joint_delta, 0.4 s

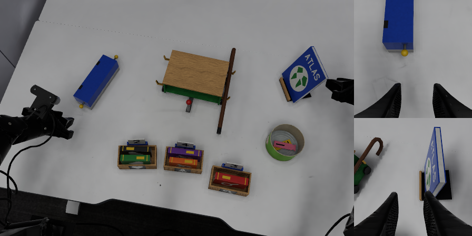R joints -24 113 -94 53 59 -65, 500 -365 217, 61 48 -63, 41 -87 -26, 23. L joints 19 77 -36 -43 30 71, 305 333 127, 55 -16 -82, -29 -96 -1, 32. Camera 30 -37 944, 38 7 -92, 19 -98 0

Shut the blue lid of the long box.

R500500500500500500499 L501488506497505509501
